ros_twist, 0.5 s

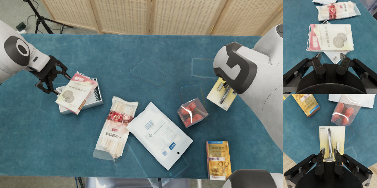R 540 -374 138, 0 0 -100, 58 81 0, 33. L 559 335 76, -19 -38 -91, -90 43 1, 70. Camera 223 -21 844, 37 1 -93, 3 -100 0

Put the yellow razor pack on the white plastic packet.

right_twist: {linear: {x: -0.068, y: 0.117, z: 0.019}, angular: {x: 0.01, y: 0.01, z: 0.61}}
right_gripper: {position: 0.000}
left_twist: {linear: {x: 0.000, y: 0.000, z: 0.000}, angular: {x: 0.00, y: 0.00, z: 0.00}}
left_gripper: {position: 0.070}
